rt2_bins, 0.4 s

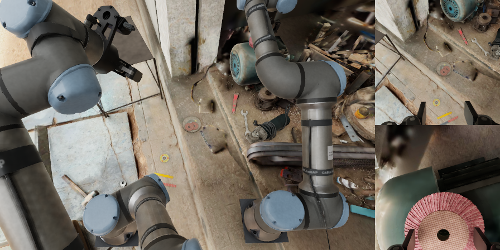R 849 -380 269, 0 0 -100, -9 -100 0, 73. L 322 163 579, 41 -29 -87, -57 -82 1, 51. Camera -127 15 1051, 51 -1 -86, -2 -100 0

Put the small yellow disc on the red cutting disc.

0 109 154 148 128 128 129 42 128 128 128 128 128 128 108
